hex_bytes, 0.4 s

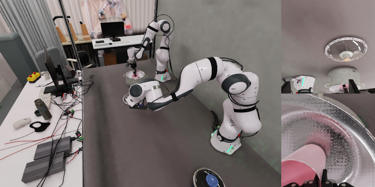R -67 852 1500, 15 98 -10, 7 9 99, 6. L 0 655 800, 7 71 70, -100 1 9, 88. Camera 950, 0 61 79, 100 0 0

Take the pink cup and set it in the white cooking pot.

8037FB8018047FF807FF0800800800800800800015
